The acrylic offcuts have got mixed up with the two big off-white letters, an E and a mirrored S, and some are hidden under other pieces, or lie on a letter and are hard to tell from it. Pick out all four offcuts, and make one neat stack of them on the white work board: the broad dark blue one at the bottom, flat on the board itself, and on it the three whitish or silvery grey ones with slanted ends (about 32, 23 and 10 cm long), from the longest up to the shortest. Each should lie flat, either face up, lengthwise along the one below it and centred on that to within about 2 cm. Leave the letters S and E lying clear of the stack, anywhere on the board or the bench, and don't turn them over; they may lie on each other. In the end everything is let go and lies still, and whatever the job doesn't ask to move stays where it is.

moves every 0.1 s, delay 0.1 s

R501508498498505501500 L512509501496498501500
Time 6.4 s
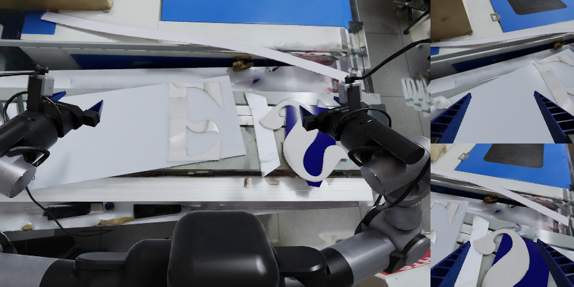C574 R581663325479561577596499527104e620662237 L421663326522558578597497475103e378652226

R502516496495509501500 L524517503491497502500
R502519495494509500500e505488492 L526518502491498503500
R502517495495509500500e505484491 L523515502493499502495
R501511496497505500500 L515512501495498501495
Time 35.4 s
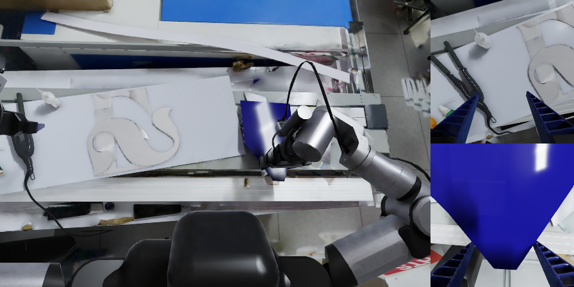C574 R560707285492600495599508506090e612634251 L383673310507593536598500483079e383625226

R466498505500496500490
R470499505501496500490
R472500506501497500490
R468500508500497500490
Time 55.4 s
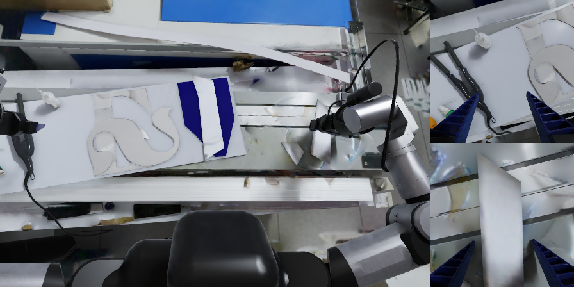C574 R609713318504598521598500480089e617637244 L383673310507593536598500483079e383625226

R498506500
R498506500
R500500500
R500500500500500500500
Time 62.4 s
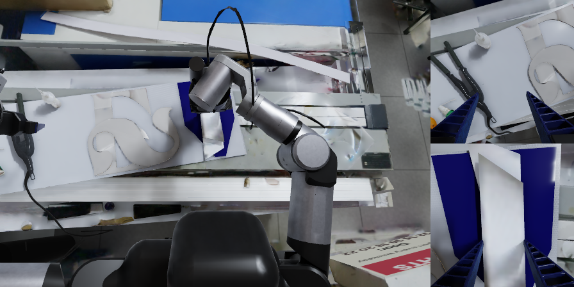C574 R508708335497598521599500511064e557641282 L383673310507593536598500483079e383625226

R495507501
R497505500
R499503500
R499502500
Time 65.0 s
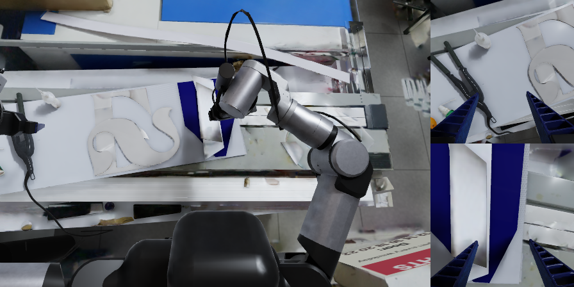C574 R523703328495598520598500522080e576638279 L383673310507593536598500483079e383625226

R531499483500493500500
R531499484500494501500
R530499484500494501500
R531499483500494500500
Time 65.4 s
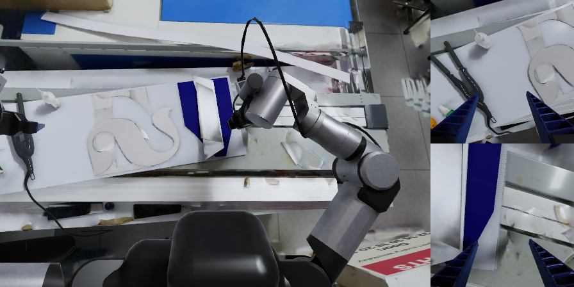C574 R538703322493598520595500531080e592637272 L383673310507593536598500483079e383625226

R531499483500494500500
R531499484500494500500
R531499484500494500500
R531499483500494500500
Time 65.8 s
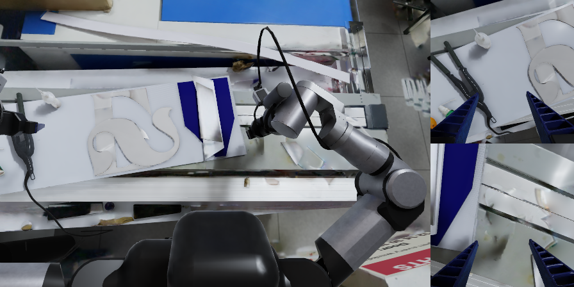C574 R552703316491598520592500539080e603636262 L383673310507593536598500483079e383625226

R530499483500494500500
R531500484499494500496
R531500484499495500500
R529500485500496500500
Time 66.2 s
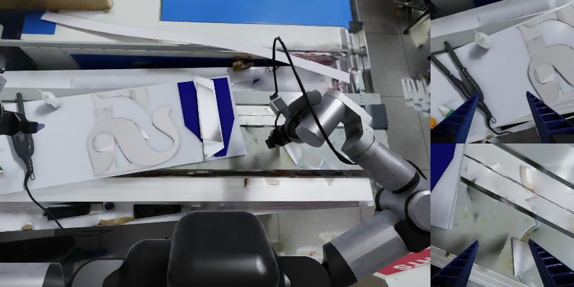C574 R566703310490598518588500548078e612634252 L383673310507593536598500483079e383625226

R524503487500496500500
R520505489500496500500
R516505491
R512504492500498500500
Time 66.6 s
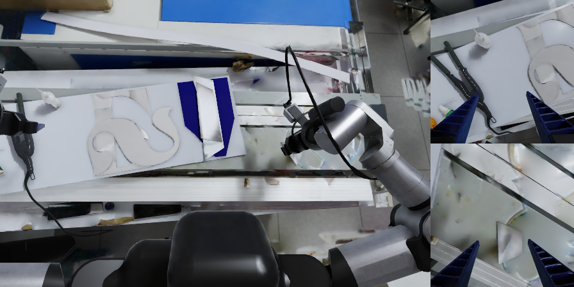C574 R576704306489598518585500552077e617633243 L383673310507593536598500483079e383625226

R508506494
R506507495
R504507496
R504505497
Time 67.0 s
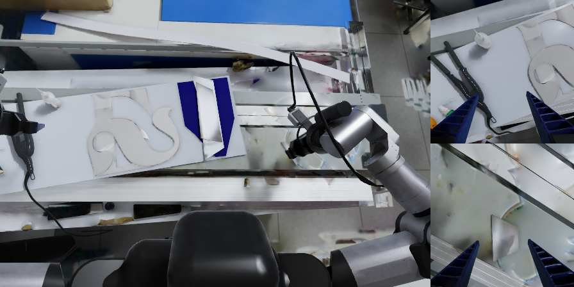C574 R579706304488598518585500553077e618632239 L383673310507593536598500483079e383625226

R504505497
R504505497
R504505496
R503504497
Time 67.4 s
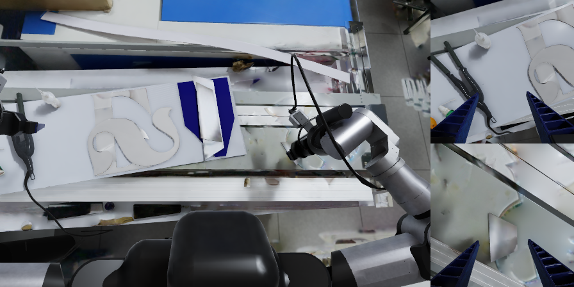C574 R580708303488598518585500553077e619632238 L383673310507593536598500483079e383625226

R502502498
hold
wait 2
R500502498
R500504498
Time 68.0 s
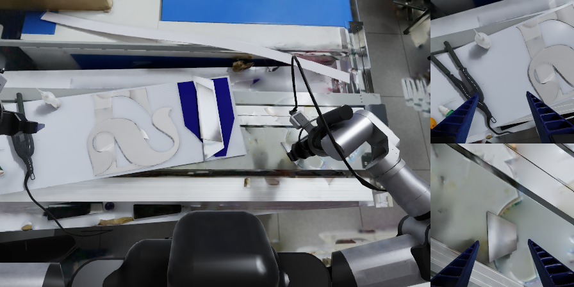C574 R581709303488598518584500554077e619632238 L383673310507593536598500483079e383625226

R501505498
R501505498
R500506497
R500505498
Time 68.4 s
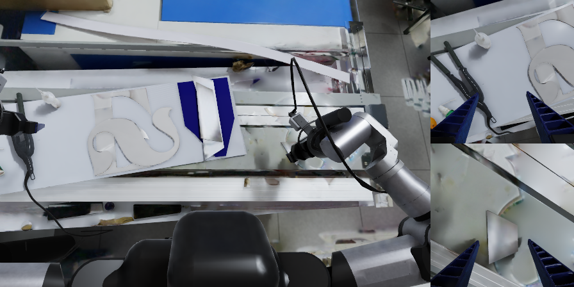C574 R581711302488598518584500554077e619632237 L383673310507593536598500483079e383625226

R501505499
R500506499
R500505499
R499505499
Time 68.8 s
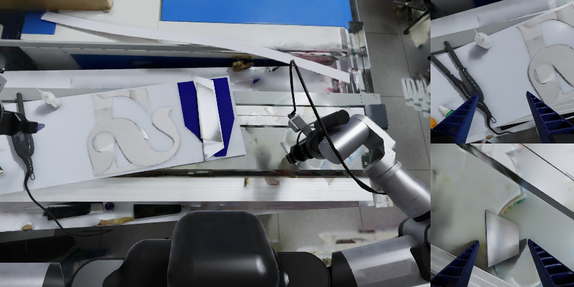C574 R581713302489598518584500554077e619633237 L383673310507593536598500483079e383625226

R499506500
R500500500
hold
R500500500
hold
R500500499500500500460
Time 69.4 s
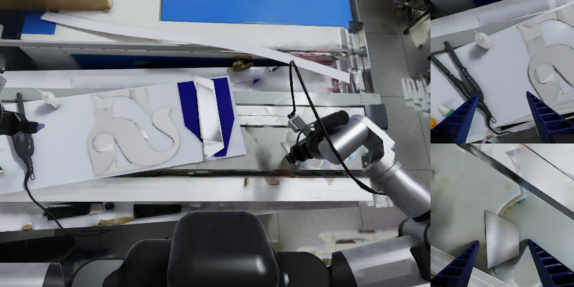C574 R581714302489598518584500554077e619633237 L383673310507593536598500483079e383625226

R500500499500500500460
R500500500500500500465
R500500500500500500480
R500500500500500500480
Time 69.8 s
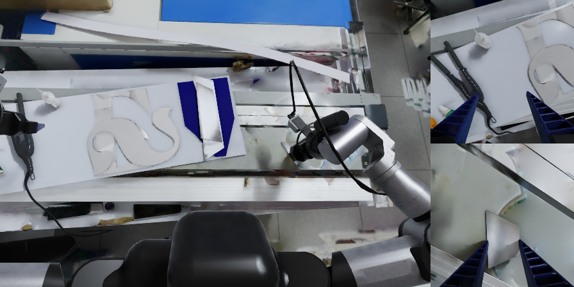C574 R581714302488598518584500554048e619633237 L383673310507593536598500483079e383625226

R500500500500500500480
R500494500
R500489500
R500478501
R501471502
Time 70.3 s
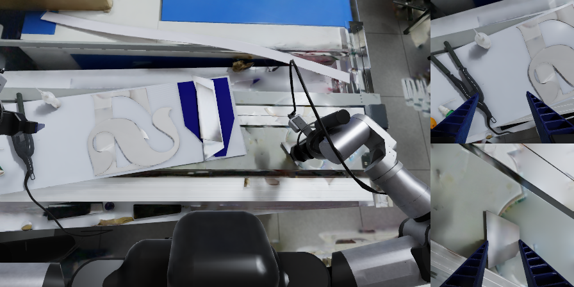C574 R581711301489598517584500554048e619632237 L383673310507593536598500483079e383625226

R501480503
R501493503
hold
hold
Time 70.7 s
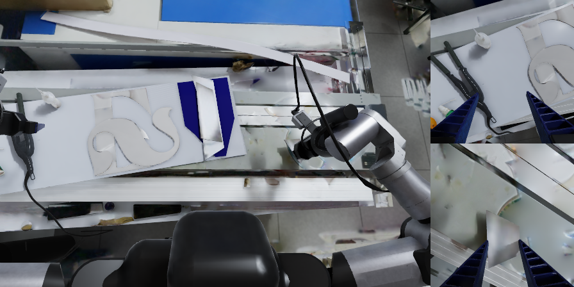C574 R581705302489598518584500554048e619631237 L383673310507593536598500483079e383625226

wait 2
R486499507500503500490
R473499513500505500490
R466499516500503500490
R480499511
R479499511501502500490
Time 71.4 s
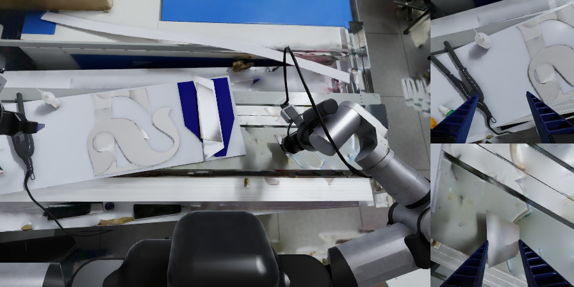C574 R573705305490598518587500549048e616633245 L383673310507593536598500483079e383625226

R474499514501505500490
R466499516500504500490
R480499511
R480500511500503500490
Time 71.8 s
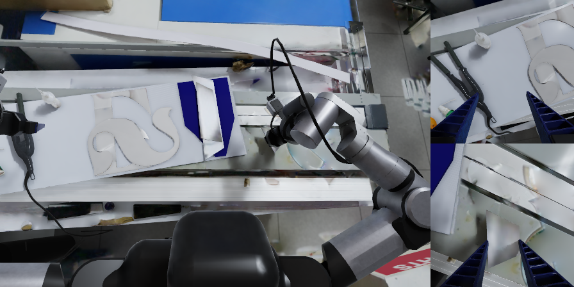C574 R561704311491598519590500544048e610636255 L383673310507593536598500483079e383625226

R475500514500505500490
R467500515500504500490
R480500510500503500490e485507517
R480500510500503500490e484507516
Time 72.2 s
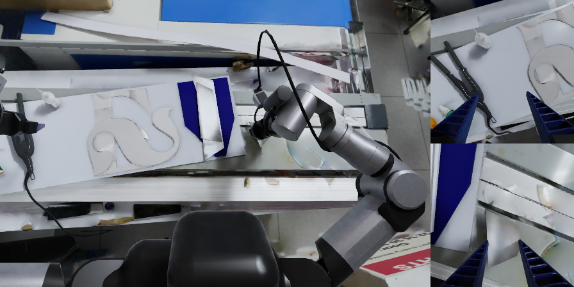C574 R550704315492598519592500539048e602637264 L383673310507593536598500483079e383625226

R473500514500505500490
R466499516500504500490
R481499511500503500490
R481499511501503500490
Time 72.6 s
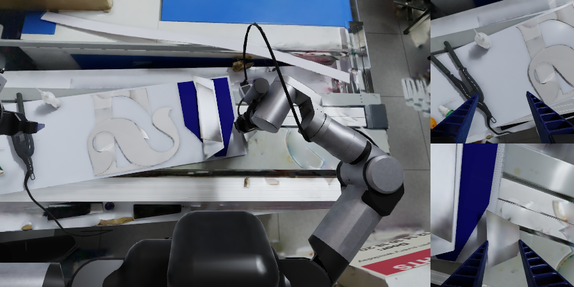C574 R540704320493598519594500534048e594639271 L383673310507593536598500483079e383625226

R474500514500505500490
R467500515500505500490
R481500511500504499490
R480500511500503500490
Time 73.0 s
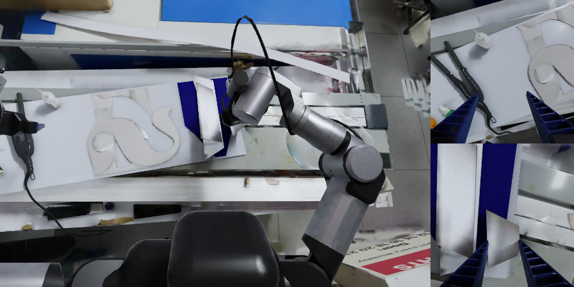C574 R530704324494598520596501529048e583640276 L383673310507593536598500483079e383625226

R474500515500505500490
R468500515500505500490
R481499510501503499490
R485501509501503499490
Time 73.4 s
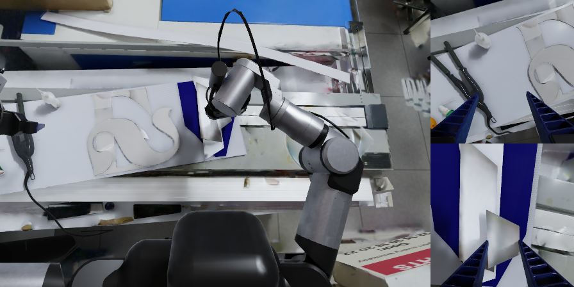C574 R519704329495598520597501523048e571640280 L383673310507593536598500483079e383625226

R483504510500503500490
R482504509500502500490
R487503509500502500490e482496502
R491501505
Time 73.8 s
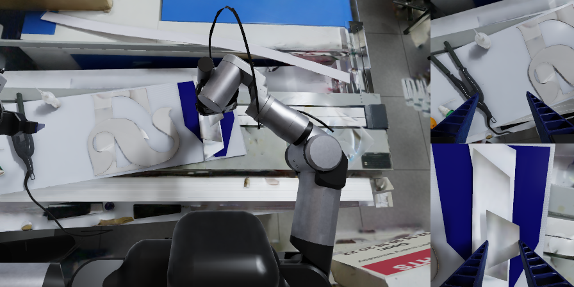C574 R511706333496598520598500520048e562640282 L383673310507593536598500483079e383625226

R495503504
R494505503
R494506503500501500490
R495505504
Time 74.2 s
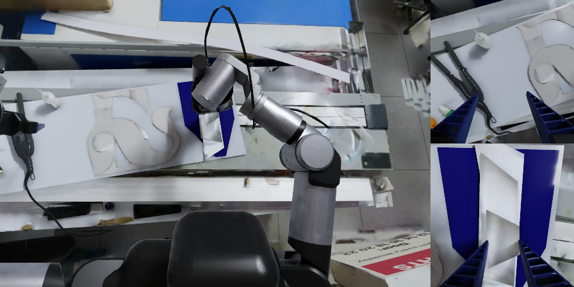C574 R508707334496598520598500519048e558640282 L383673310507593536598500483079e383625226

R495504503
R496504503
R496504503
R497503503
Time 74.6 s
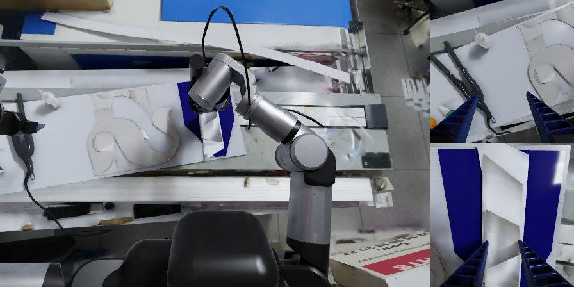C574 R507708335496598520598500518048e556641282 L383673310507593536598500483079e383625226

R498502502
hold
hold
hold
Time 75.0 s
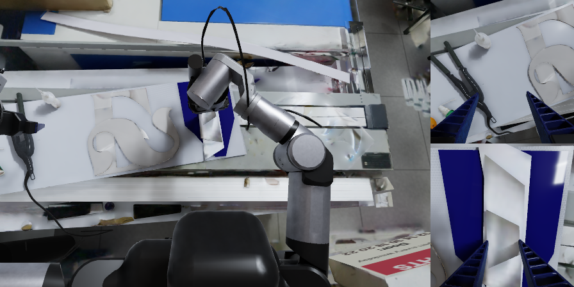C574 R506709335496598519598500518048e555641282 L383673310507593536598500483079e383625226

R499500501501500500518
R500500500501500500518
R500500499500500500513
hold
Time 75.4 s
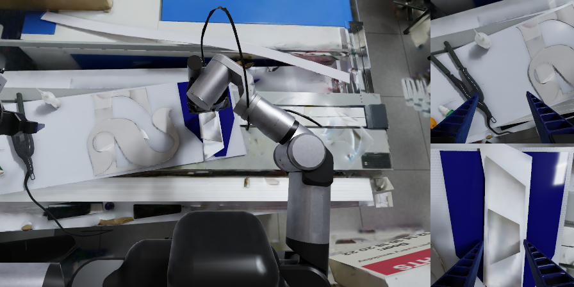C574 R506709335496598520598500518064e555641282 L383673310507593536598500483079e383625226

hold
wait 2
R504481499
R507461498502500500500
R517455498505499501500
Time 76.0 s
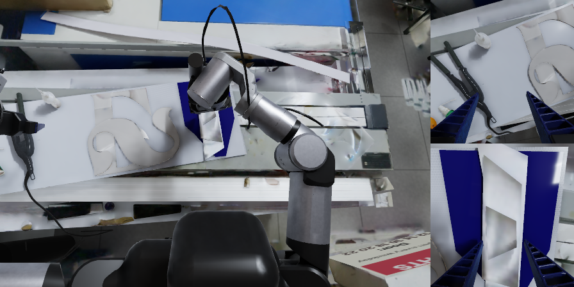C574 R507704335497598520598500518065e557639282 L383673310507593536598500483079e383625226

R525462493505498502500
R534468491506497501500
R538470489508496501500
R539472488508497502500
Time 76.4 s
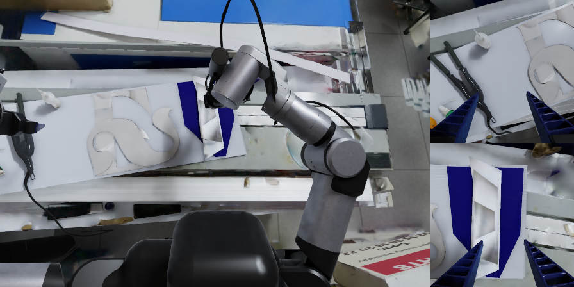C574 R518690334494596527598500520065e569631279 L383673310507593536598500483079e383625226

R539472489507497502500
R539472489507496502500
R539472489508496501500
R521484493505498501500
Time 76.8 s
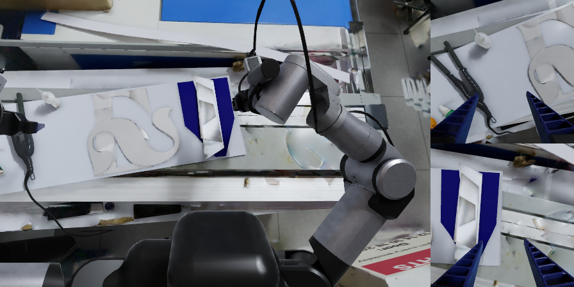C574 R538677329490592538597500524065e590627269 L383673310507593536598500483079e383625226

R503495498
R498501499
hold
hold
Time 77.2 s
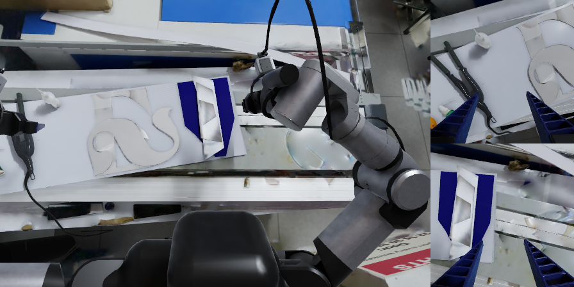C574 R541674328489591541597500525065e596626266 L383673310507593536598500483079e383625226

hold
hold
hold
hold
